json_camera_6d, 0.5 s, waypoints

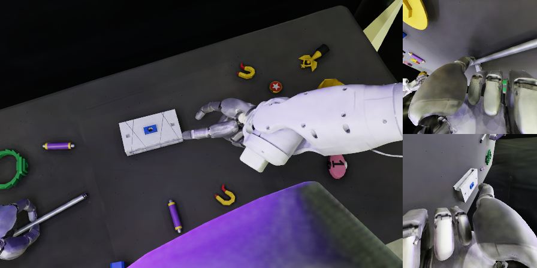R -11 -7 791, -85 32 42, -29 39 -88, 82, tips -40 -49 204, -40 -144 202, -14 -76 99, 6 -79 90, 22 -88 79. L -350 187 767, 23 25 94, -49 -81 33, 8, tips -39 88 191, -37 102 190, -18 73 100, 1 74 93, 22 80 85. Camera 789, 0 -38 -93
{"right": {"position": [-0.011, -0.007, 0.791], "rotation": [0.440, 0.866, 0.238, -0.289, 0.387, -0.876], "gripper": 0.082, "thumb": [-0.040, -0.049, 0.204], "index": [-0.040, -0.144, 0.202], "middle": [-0.014, -0.076, 0.099], "ring": [0.006, -0.079, 0.090], "little": [0.022, -0.088, 0.079]}, "left": {"position": [-0.350, 0.187, 0.767], "rotation": [-0.841, 0.537, 0.063, -0.490, -0.806, 0.331], "gripper": 0.008, "thumb": [-0.039, 0.088, 0.191], "index": [-0.037, 0.102, 0.190], "middle": [-0.018, 0.073, 0.100], "ring": [0.001, 0.074, 0.093], "little": [0.022, 0.080, 0.085]}}

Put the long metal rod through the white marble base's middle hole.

{"right": {"position": [-0.031, -0.030, 0.822], "rotation": [0.740, 0.095, 0.666, 0.234, 0.892, -0.387], "gripper": 0.084, "thumb": [-0.040, -0.049, 0.204], "index": [-0.040, -0.144, 0.202], "middle": [-0.014, -0.076, 0.099], "ring": [0.006, -0.079, 0.090], "little": [0.022, -0.088, 0.079]}, "left": {"position": [-0.350, 0.187, 0.767], "rotation": [-0.840, 0.539, 0.061, -0.492, -0.805, 0.331], "gripper": 0.000, "thumb": [-0.039, 0.088, 0.191], "index": [-0.037, 0.102, 0.190], "middle": [-0.018, 0.073, 0.100], "ring": [0.001, 0.074, 0.093], "little": [0.022, 0.080, 0.085]}}
